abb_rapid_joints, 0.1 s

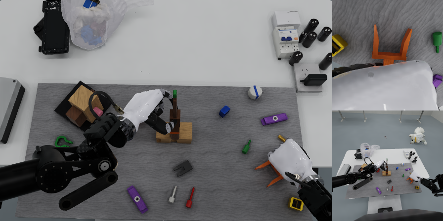R joints 85 -40 -70 101 -110 -32 -44, 351 -314 54, 4 1 -100, 80 60 3, 17, tips -55 116 184, -63 160 203, -63 120 151, -83 124 141, -103 129 132. L joints -63 20 -7 -91 59 21 34, 440 -13 202, -2 -85 -52, 100 -1 -1, 26, tips 36 114 188, 39 177 198, 43 127 147, 64 131 139, 85 135 132. Camera 150 3 977, 36 1 -93, 2 -100 0
T_ROB_R: MoveAbsJ [84.8,-39.9,-69.7,101.2,-109.9,-31.6,-44.4], vmax, fine, tool0;
T_ROB_R: g_MoveTo 17.4;
T_ROB_R: Set_thumb [-55.3,116.2,183.7];
T_ROB_R: Set_index [-63.0,160.5,202.8];
T_ROB_R: Set_middle [-63.2,119.8,150.6];
T_ROB_R: Set_ring [-83.2,124.3,140.7];
T_ROB_R: Set_little [-103.4,129.4,131.8];
T_ROB_L: MoveAbsJ [-62.7,19.8,-7.1,-90.5,59.3,21.4,34.1], vmax, fine, tool0;
T_ROB_L: g_MoveTo 26.0;
T_ROB_L: Set_thumb [36.0,113.9,187.7];
T_ROB_L: Set_index [38.6,176.9,198.3];
T_ROB_L: Set_middle [43.0,126.7,146.7];
T_ROB_L: Set_ring [64.4,131.4,139.5];
T_ROB_L: Set_little [85.5,135.1,132.4];

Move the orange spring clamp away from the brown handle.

T_ROB_R: MoveAbsJ [80.3,-43.0,-63.1,99.5,-112.8,-27.6,-42.8], vmax, fine, tool0;
T_ROB_R: g_MoveTo 0.0;
T_ROB_R: Set_thumb [-55.4,115.5,184.1];
T_ROB_R: Set_index [-63.0,160.9,202.9];
T_ROB_L: g_MoveTo 0.0;
T_ROB_L: Set_thumb [35.9,113.6,187.8];
T_ROB_L: Set_index [38.7,176.5,198.3];
